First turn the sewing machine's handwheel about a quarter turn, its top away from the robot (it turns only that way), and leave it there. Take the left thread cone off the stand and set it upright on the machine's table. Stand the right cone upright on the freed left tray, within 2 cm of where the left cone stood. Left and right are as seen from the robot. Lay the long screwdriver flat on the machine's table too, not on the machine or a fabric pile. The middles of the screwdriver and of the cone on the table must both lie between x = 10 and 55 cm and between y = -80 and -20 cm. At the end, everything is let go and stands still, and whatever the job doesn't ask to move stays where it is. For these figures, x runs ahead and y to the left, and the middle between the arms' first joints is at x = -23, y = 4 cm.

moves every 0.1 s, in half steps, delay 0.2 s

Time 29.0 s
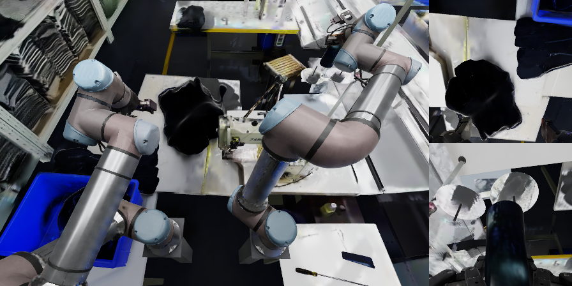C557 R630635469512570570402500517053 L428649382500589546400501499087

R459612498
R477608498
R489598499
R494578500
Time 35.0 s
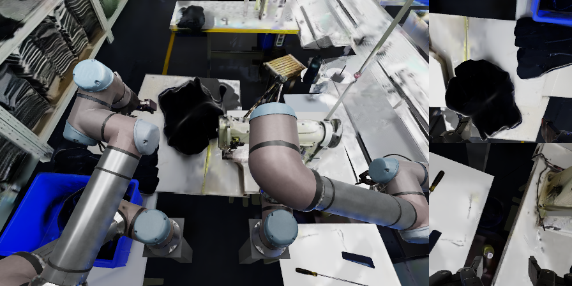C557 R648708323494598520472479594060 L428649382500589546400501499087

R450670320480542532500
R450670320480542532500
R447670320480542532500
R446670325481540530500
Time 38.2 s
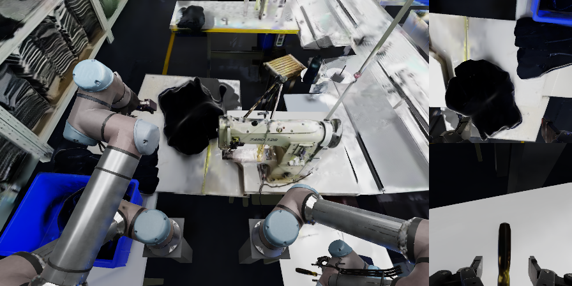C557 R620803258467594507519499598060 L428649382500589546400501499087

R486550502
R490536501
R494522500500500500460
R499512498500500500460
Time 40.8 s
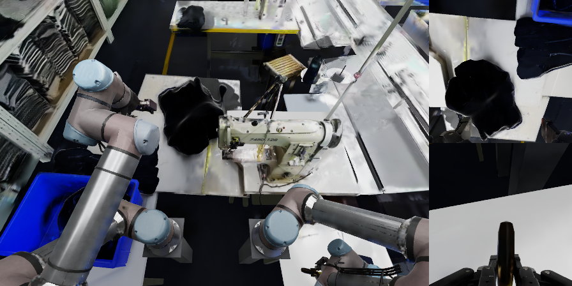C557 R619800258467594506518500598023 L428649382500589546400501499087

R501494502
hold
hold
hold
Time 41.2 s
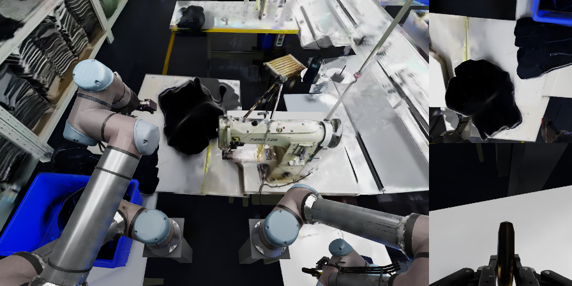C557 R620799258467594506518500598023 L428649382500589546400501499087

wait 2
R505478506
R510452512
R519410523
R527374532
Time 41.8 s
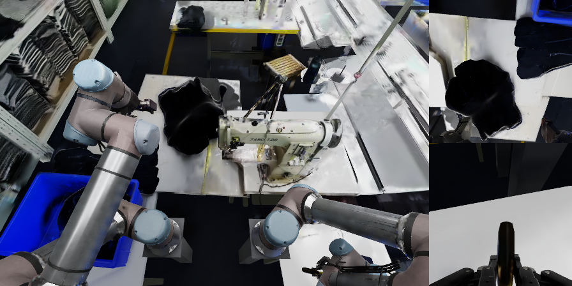C557 R620798258467594506518500598023 L428649382500589546400501499087

R539350549500494500490
R546336561500490500490
R560344583500478500490
R570356598500468500490
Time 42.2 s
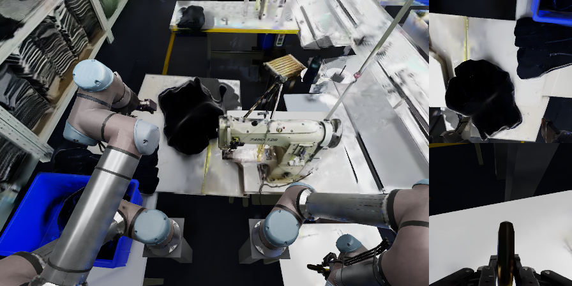C557 R623785262467594506518500598023 L428649382500589546400501499087

R583384623500454500490
R595406643500442500490
R603430662500430500490
R610448674500422500490
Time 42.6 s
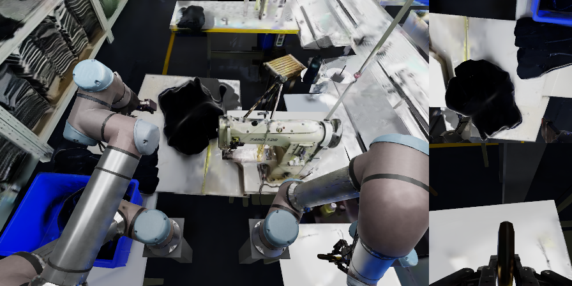C557 R631768273466594502506500600023 L428649382500589546400501499087

R615458683500418500490
R616466687500414500490
R615472691500412500490
R612476694500412500490
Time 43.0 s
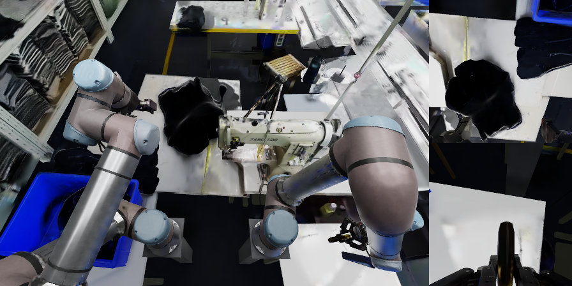C557 R644760293467594492475500597023 L428649382500589546400501499087

R606482699500412500490
R598488703500412500490
R588496706500412500490
R580502710500412500490
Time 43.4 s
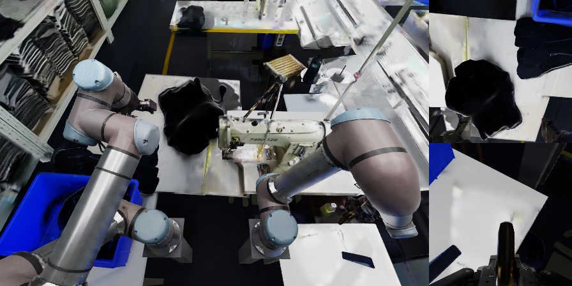C557 R658757316472594481442500581023 L428649382500589546400501499087

R569512709500414500490
R562520707500416500490
R554532690500426500490
R545544674500434500490
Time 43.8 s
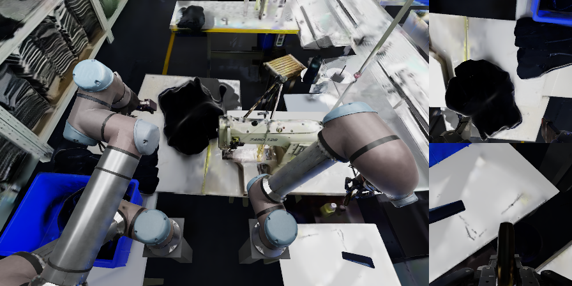C557 R668757340481594472417500555023 L428649382500589546400501499087

R535556641500450500490
R526566614500462500490
R518568580500474500490
R512570555500484500490
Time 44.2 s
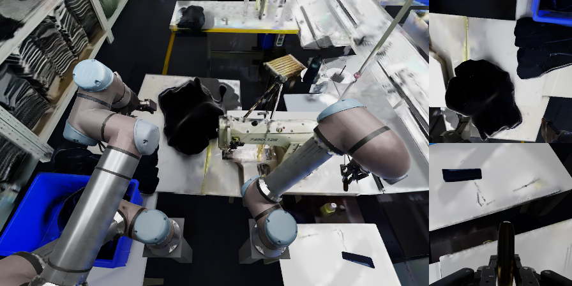C557 R674762361489594468405499530023 L428649382500589546400501499087

R507558533499492498490
R506548519
R503532510
R504520505
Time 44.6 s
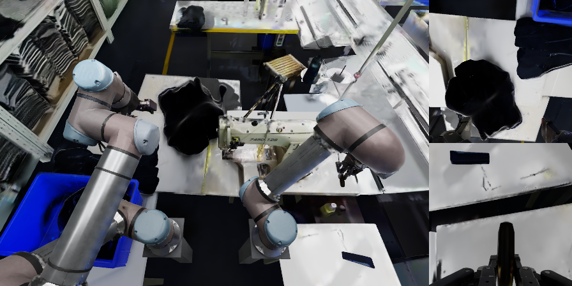C557 R675769369492594467402499522023 L428649382500589546400501499087

R501512502
R503508500
R503504500
hold
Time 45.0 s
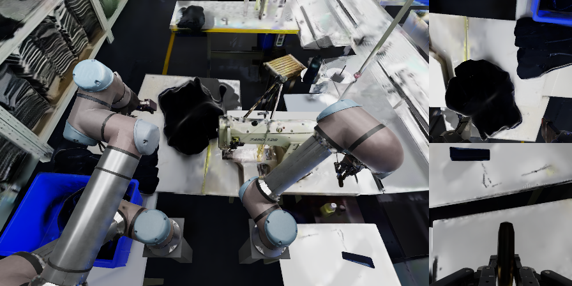C557 R675772370493594467402500522023 L428649382500589546400501499087

hold
hold
hold
R499498498501500502528
R499498498501500502528
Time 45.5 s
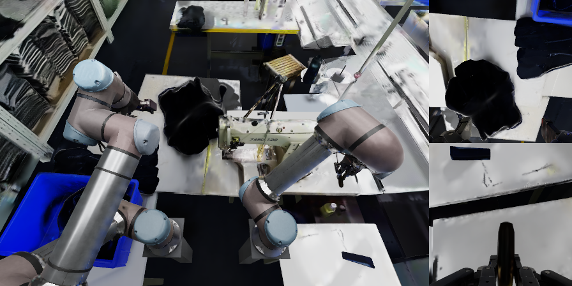C557 R676773370493594467402500522023 L428649382500589546400501499087

R497498500501500502528
R499498498500500500528
R500498500500500500527
R500498500500500500511
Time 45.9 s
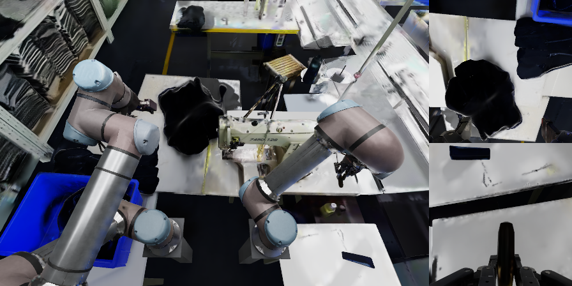C557 R676773370492594467402500522031 L428649382500589546400501499087

hold
hold
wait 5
R500486500500500500520
R500470500500500500520
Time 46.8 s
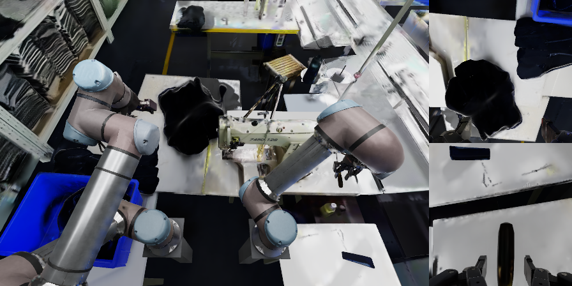C557 R676773370492594467402500522050 L428649382500589546400501499087

R500434500500500500538
R500402500500500500538
R501372502500500500531
R501350502500500500518
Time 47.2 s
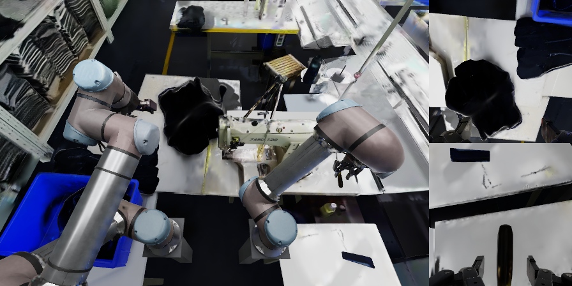C557 R675769370492594467402499522063 L428649382500589546400501499087

R501354502500500500512
R501362502
R501398502
R501432502
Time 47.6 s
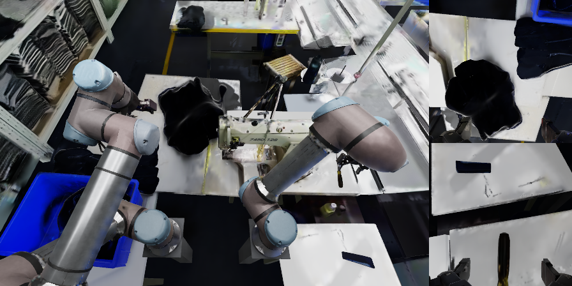C557 R675753370492594467402499522088 L428649382500589546400501499087

R501462502
R501480502
R501490502
R501494502
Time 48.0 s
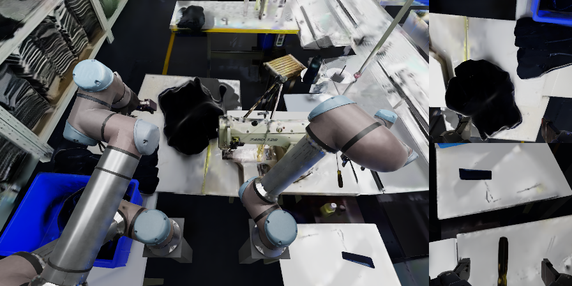C557 R675744370492594467402499522088 L428649382500589546400501499087

hold
hold
hold
hold
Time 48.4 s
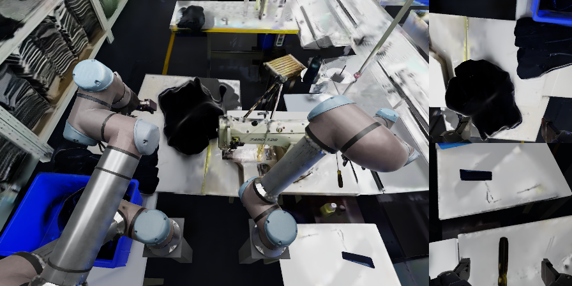C557 R675742370492594467402499522088 L428649382500589546400501499087

hold
hold
hold
hold
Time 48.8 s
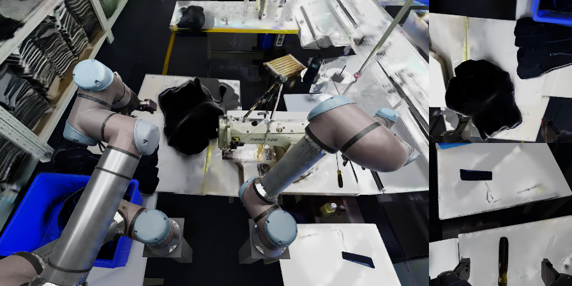C557 R676742370492594467402499522088 L428649382500589546400501499087

hold
hold
hold
hold
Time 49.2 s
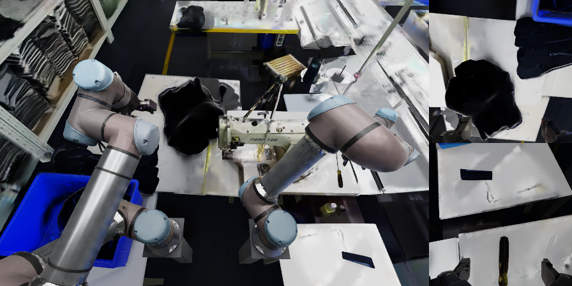C557 R676742370492594467402500522088 L428649382500589546400501499087

hold
hold
hold
hold
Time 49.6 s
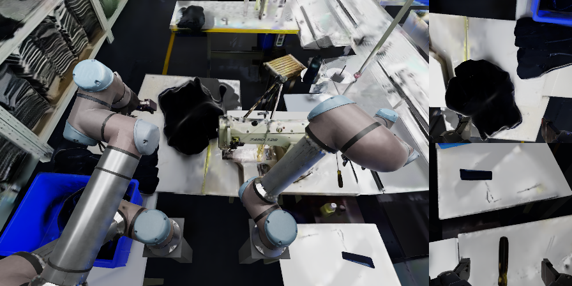C557 R676743370492594467402499522088 L428649382500589546400501499087

done
